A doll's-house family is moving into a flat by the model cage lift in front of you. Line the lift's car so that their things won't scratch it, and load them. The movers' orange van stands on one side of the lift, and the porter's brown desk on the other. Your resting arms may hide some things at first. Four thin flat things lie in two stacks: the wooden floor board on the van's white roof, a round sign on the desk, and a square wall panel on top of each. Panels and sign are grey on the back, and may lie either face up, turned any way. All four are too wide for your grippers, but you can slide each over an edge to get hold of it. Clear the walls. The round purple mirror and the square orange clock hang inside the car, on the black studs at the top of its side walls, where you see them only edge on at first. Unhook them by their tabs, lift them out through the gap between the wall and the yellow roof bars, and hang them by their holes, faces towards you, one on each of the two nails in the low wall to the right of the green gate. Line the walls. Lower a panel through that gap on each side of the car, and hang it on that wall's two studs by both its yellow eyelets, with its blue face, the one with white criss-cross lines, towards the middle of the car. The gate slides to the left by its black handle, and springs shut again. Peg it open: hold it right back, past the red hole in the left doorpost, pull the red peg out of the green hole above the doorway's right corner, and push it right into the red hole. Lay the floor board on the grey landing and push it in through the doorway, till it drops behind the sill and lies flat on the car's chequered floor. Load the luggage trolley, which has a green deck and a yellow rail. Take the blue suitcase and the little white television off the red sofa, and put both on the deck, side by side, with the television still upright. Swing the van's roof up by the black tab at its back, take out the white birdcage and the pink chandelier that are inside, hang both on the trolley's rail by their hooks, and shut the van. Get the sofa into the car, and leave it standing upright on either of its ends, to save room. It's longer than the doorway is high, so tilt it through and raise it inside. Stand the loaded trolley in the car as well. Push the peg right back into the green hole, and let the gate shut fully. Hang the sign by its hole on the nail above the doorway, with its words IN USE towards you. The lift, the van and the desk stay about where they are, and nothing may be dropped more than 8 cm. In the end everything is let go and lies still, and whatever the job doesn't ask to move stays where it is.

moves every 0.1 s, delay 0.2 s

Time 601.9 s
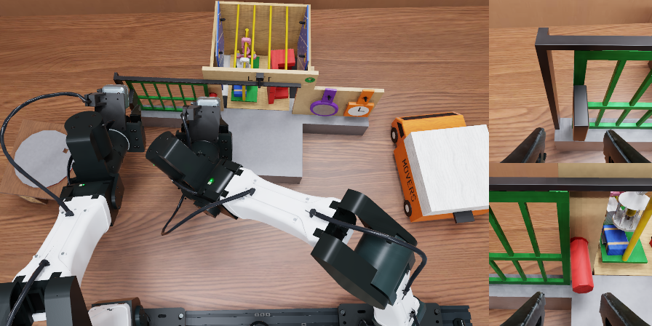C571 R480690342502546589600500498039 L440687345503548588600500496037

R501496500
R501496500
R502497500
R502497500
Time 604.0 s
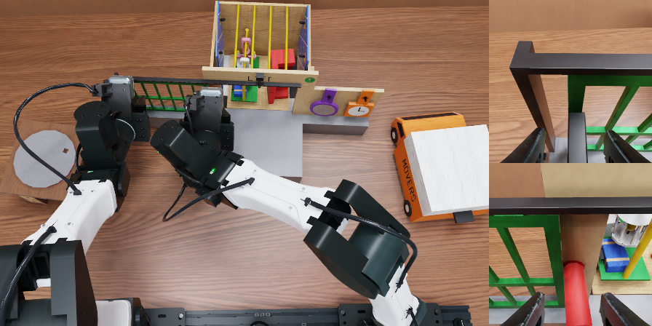C571 R481691348504543590600500495039 L442690352503546589600500497037

R497504501
R498504501
R498504500
R498505500
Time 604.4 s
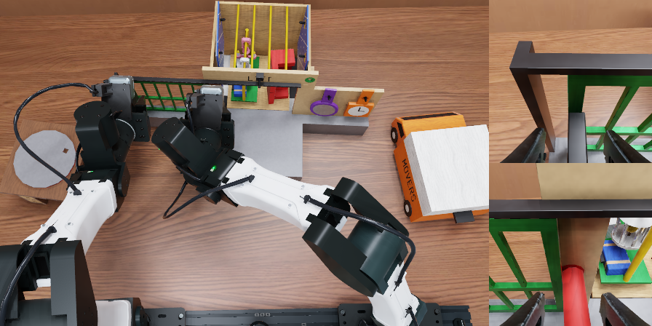C571 R481691349504544590600499495039 L442690352503546589600500497037

R498505500
R498505500
R498505500
R498505500
R499504500
R499503500
R500501501
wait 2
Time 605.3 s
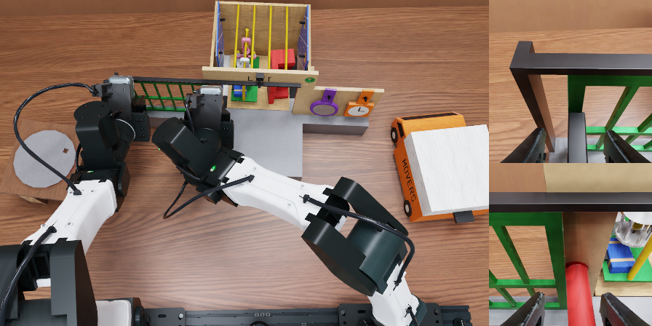C571 R481692349503545589600500497039 L442690352503546589600500497037

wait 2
R500500500501501500461 L500501500499500500475
R500500500501501501461 L500501500499500500475
R500500500500500500486 L500501500499500500488
R500500499500500501486
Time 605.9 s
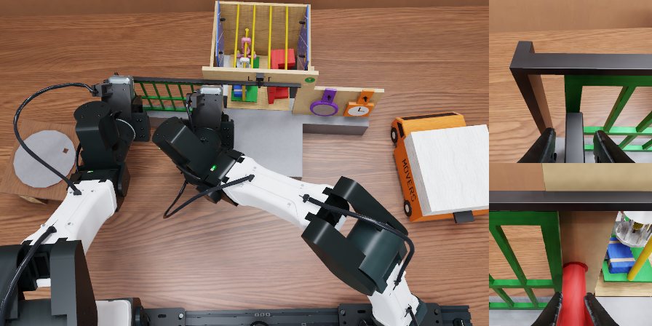C571 R481692349503545589600500497014 L442690352503546589600500497018

R500500499500500501486
hold
hold
hold
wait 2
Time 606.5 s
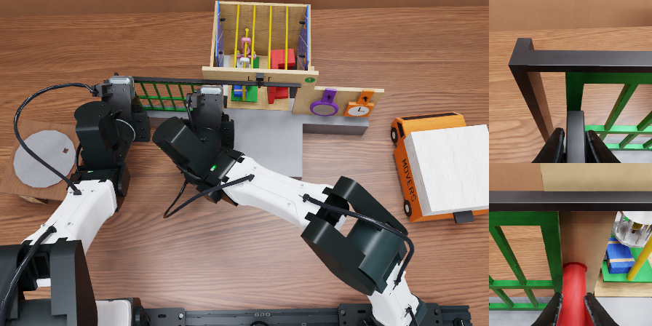C571 R481692349503545589600499496014 L442690351503547588600500497012

L496498501
L491498501
R499500490 L492498501
R499500480 L495498502
R500500471 L496497502
R500498461 L495497502
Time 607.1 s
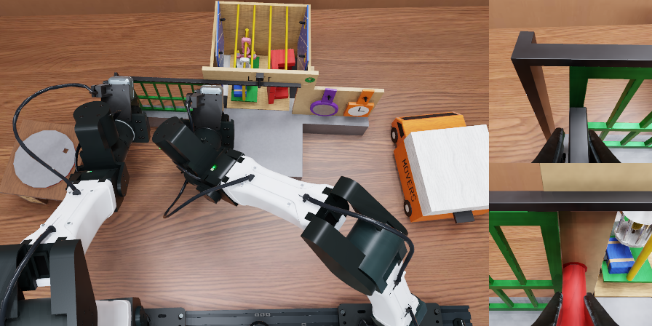C571 R481692349503545589600500496014 L441691351503548588600500496012

R514493462 L495497501
R528487469 L494497501
R531482480 L493497501
R534475488502501502490 L502497501
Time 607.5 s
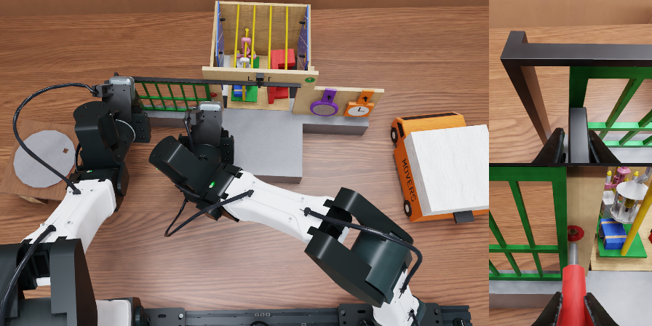C571 R482694340504546589600498497014 L442691351505548588600498495012

R538477491 L511497501
R545479492 L517497500
R535484495 L512497500
R534484494 L513497499501497500500
